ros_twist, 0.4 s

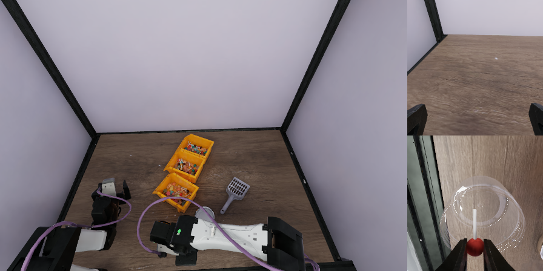R 91 9 84, 0 2 -100, 100 -4 0, 13. L 361 332 98, 95 21 -23, 20 -98 -5, 88. Camera -55 -30 873, 66 -5 -75, -5 -100 1

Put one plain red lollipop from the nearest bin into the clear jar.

right_twist: {linear: {x: 0.000, y: 0.001, z: -0.071}, angular: {x: 0.00, y: -0.02, z: 0.01}}
right_gripper: {position: 0.010}
left_twist: {linear: {x: 0.000, y: 0.000, z: 0.000}, angular: {x: 0.00, y: 0.00, z: 0.00}}
left_gripper: {position: 0.088}
